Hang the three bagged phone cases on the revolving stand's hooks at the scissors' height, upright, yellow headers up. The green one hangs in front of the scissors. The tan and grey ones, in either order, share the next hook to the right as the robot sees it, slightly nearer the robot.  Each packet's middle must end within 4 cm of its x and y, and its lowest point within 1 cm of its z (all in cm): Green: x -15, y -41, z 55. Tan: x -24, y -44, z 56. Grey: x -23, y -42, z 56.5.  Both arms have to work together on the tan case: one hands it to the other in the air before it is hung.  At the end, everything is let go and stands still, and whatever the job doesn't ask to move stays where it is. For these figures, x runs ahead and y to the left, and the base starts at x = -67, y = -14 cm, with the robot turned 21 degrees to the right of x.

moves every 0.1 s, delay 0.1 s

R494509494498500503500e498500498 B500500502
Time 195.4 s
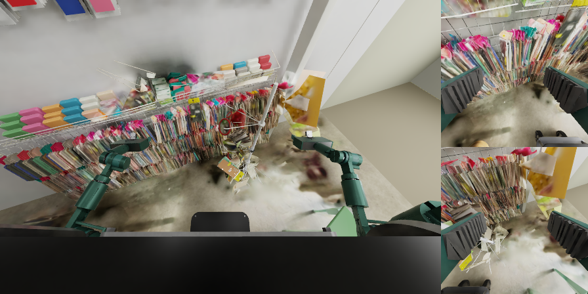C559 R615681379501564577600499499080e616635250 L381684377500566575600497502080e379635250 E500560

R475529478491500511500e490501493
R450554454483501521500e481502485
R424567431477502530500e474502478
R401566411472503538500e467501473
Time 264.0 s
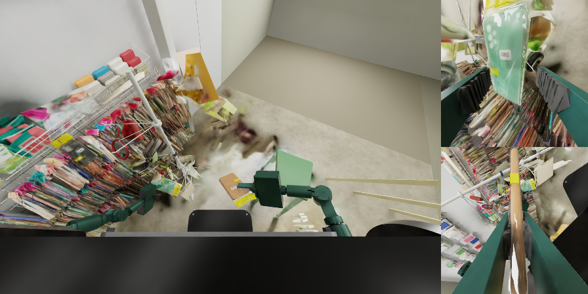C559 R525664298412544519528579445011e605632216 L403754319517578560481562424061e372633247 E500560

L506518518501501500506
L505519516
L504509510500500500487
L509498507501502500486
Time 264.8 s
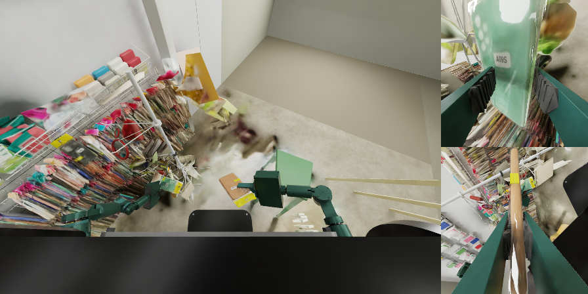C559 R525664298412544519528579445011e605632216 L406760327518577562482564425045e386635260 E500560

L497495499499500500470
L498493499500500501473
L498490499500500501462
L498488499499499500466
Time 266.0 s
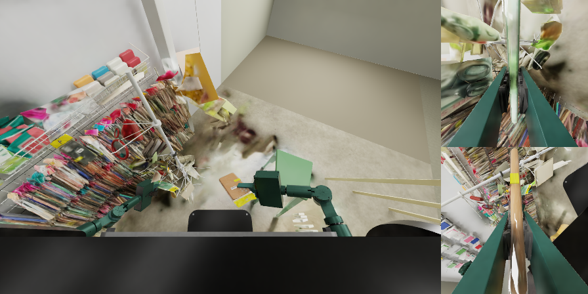C559 R525664298412544519528579445011e605632216 L403741320517577561481563425011e371632230 E500560

L498500491e502499490
L499499493
L498499494
L498500494
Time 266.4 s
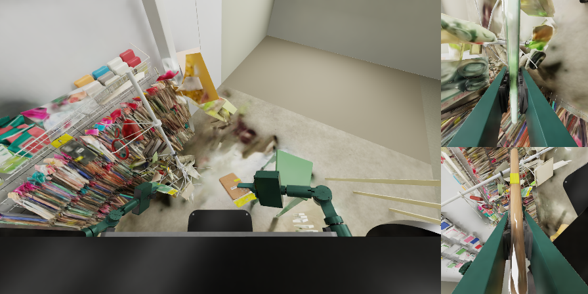C559 R525664298412544519528579445011e605632216 L403740316517578560481563425011e371631225 E500560

L499499496
L499499496
L498499496
L499500497
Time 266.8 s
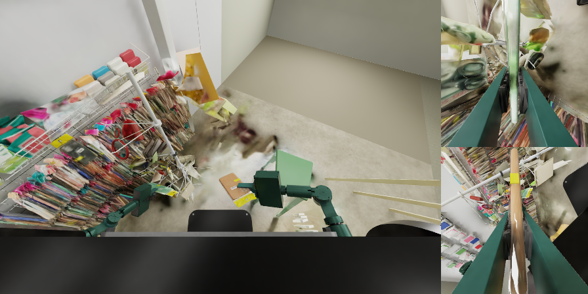C559 R525664298412544519528579445011e605632216 L402739314517578560481563424011e370630223 E500560

hold
hold
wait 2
R502506500497501500490e499501501
R507521501488506500490e497500500
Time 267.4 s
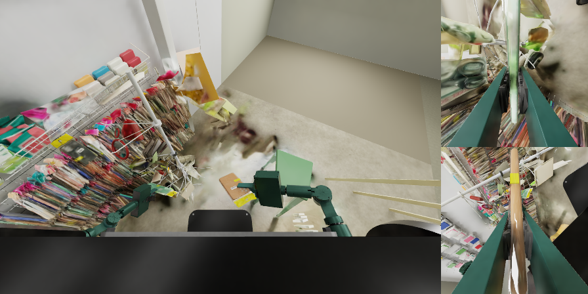C559 R525664298412544519528578445011e605632216 L402739313517578560481563424011e370630223 E500560

R515541501478513499490e495499498
R522559497470518499490e493499496
R527569489464521499490e491498496
R529574480460524500490e490498496
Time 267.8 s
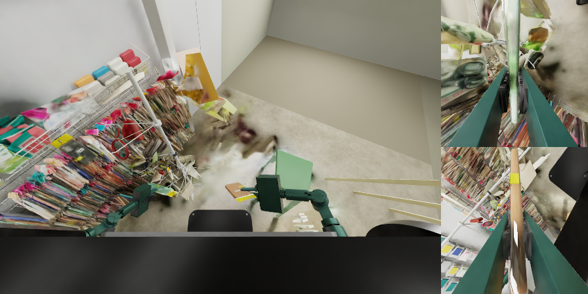C559 R532684297417552519513552416011e603631215 L402739313517578560481563424011e370630223 E500560

R529573471460526500490e489497495
R527569462460527500490e489497495
R522559457463525501490e491498496
R517548458468521501490e492498497
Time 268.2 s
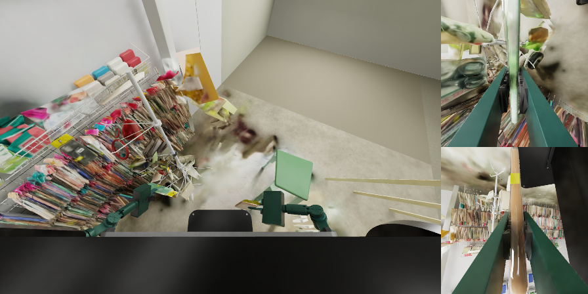C559 R544714284424563515476494403011e599630214 L402739314517578560481563424011e370630223 E500560

R511534465476516501490e494499498
R505519479486509500490e496499498
R502507492495503500490e498500499
R501502498
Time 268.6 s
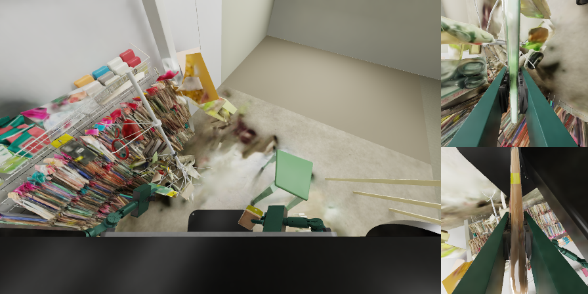C559 R549727271426567510458466416011e597630213 L402739314517578560481563424011e370630223 E500560

hold
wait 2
B500505504
B501509507
B501514511
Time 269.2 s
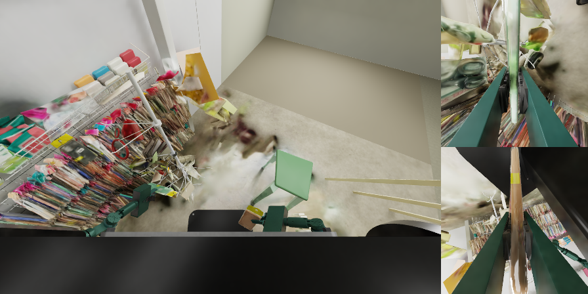C559 R549727271426567510457466416011e596630213 L402739314517578560481563424011e370630223 E500560

B501518512
B501519513
B501519514
B502519514
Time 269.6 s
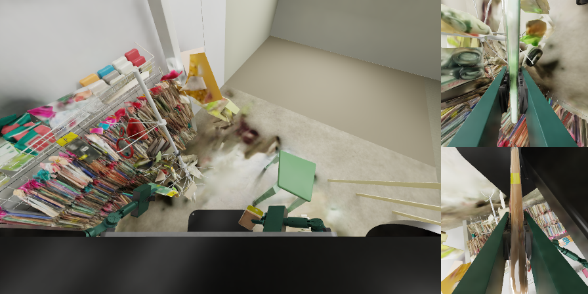C558 R545723273427567511456466417011e592626214 L399735317518578560480563425011e365626227 E500560

B502519514
B502519514
B502519513
B502519513
